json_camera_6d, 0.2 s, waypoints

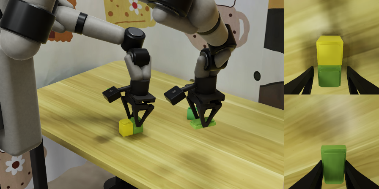R 162 70 1207, -1 91 42, -40 -39 83, 31. L -22 77 1362, -12 92 36, -47 -37 80, 49. Camera 685, 0 -91 -42
{"right": {"position": [0.162, 0.070, 1.207], "rotation": [-0.919, 0.156, -0.363, -0.395, -0.389, 0.832], "gripper": 0.031}, "left": {"position": [-0.022, 0.077, 1.362], "rotation": [-0.875, 0.069, -0.479, -0.468, -0.374, 0.800], "gripper": 0.049}}

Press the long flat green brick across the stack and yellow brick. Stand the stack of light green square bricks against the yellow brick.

{"right": {"position": [0.162, 0.071, 1.207], "rotation": [-0.918, 0.155, -0.365, -0.396, -0.389, 0.832], "gripper": 0.000}, "left": {"position": [-0.022, 0.078, 1.361], "rotation": [-0.878, 0.068, -0.473, -0.462, -0.371, 0.805], "gripper": 0.051}}
